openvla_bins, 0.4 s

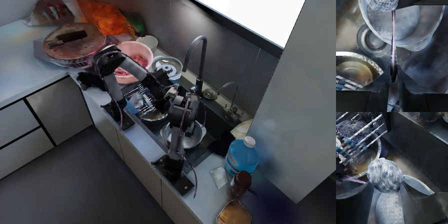R 87 -1 1405, -7 -49 87, 99 10 14, 45. L -24 -5 1437, 54 76 35, -27 56 -79, 12. Camera 1328, 0 -62 -78

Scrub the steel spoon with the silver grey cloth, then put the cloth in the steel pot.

121 127 129 129 126 124 111 128 128 128 128 128 128 0
